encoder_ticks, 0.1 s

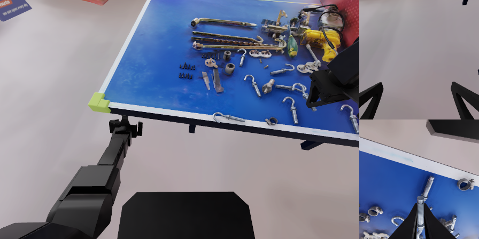R joints -91 65 110 -117 83 42 -65, 466 -324 63, 2 0 -100, -16 99 -1, 9. L joints 15 -6 -1 40 -3 2 1, 606 282 -289, 83 11 -55, 1 -98 -18, 99. Torso joints 151. Base. Camera 219 25 407, 50 0 -87, 0 -100 0
1018,2793,3303,713,2994,2525,1304,9,2218,1979,2039,2504,2009,2074,2059,99,151,0,0,2048

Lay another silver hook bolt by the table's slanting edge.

1026,2833,3293,711,2961,2573,1335,0,2218,1979,2039,2504,2009,2074,2059,99,151,0,0,2048
